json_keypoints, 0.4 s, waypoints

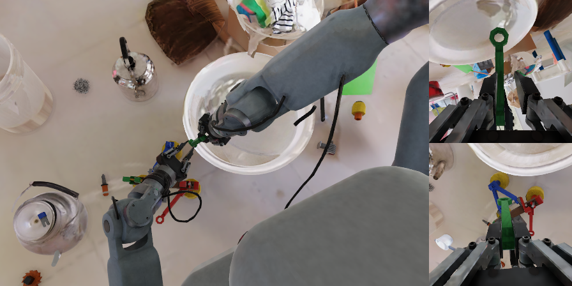R 380 -20 381, 24 30 -92, -87 -36 -34, 12. L 382 17 362, 50 -68 -53, 86 36 35, 22. Camera 110 68 1198, 28 -14 -95, -44 -90 0
{"right": {"points": [351.9, -56.8, 491.5, 394.1, -14.7, 386.1, 366.5, -26.2, 375.3]}, "left": {"points": [321.5, 99.1, 425.6, 399.8, 24.9, 368.9, 363.6, 9.8, 354.1]}}

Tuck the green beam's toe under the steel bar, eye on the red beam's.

{"right": {"points": [352.1, -56.9, 491.8, 389.3, -17.0, 384.4, 372.0, -24.2, 377.6]}, "left": {"points": [310.8, 110.7, 435.4, 397.8, 40.0, 382.4, 343.3, 17.1, 360.8]}}
